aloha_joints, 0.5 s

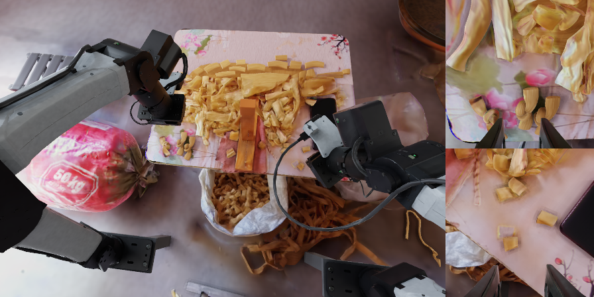R joints 27 79 49 -39 -3 -14, 261 -168 84, 30 21 -93, 65 -76 4, 35. L joints -19 104 79 -60 1 -19, 333 194 84, 7 -4 -100, 0 -100 4, 27. Camera 90 10 611, 32 8 -94, 11 -99 -5
[-0.332, 1.819, 1.386, -1.056, 0.015, -0.334, 0.28, 0.473, 1.371, 0.856, -0.687, -0.049, -0.239, 0.35]

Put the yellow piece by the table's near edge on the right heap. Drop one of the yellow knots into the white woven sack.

[-0.345, 1.865, 1.426, -1.072, 0.025, -0.349, 0.27, 0.492, 1.399, 0.837, -0.660, -0.052, -0.261, 0.35]
